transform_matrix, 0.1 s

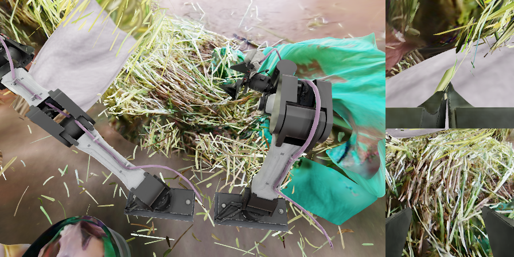R 430 -48 255, 42 91 -1, 90 -42 13, 86. L 452 677 331, 92 35 -19, 39 -82 41, 0. Camera -85 2 842, 45 8 -89, 10 -99 -4
right matrix: -0.116 0.898 0.423 0.430 0.069 -0.418 0.906 -0.048 0.991 0.134 -0.013 0.255; gripper: 0.086
left matrix: 0.012 0.395 0.919 0.452 0.451 -0.822 0.347 0.677 0.892 0.410 -0.188 0.331; gripper: 0.000

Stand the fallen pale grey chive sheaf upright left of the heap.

right matrix: -0.114 0.899 0.423 0.430 0.068 -0.418 0.906 -0.048 0.991 0.133 -0.014 0.255
left matrix: 0.040 0.402 0.915 0.460 0.502 -0.800 0.329 0.672 0.864 0.446 -0.233 0.298
